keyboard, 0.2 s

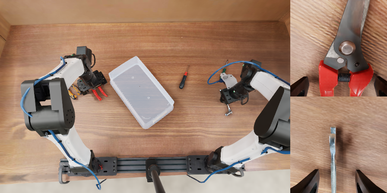R 395 775 235, -1 100 -2, 96 1 29, 42. L -242 774 294, 0 100 -1, 85 1 53, 77. Camera 788, 0 95 31, 100 0 0

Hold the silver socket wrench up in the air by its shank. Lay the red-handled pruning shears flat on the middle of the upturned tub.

R> w1 x42 L> x39
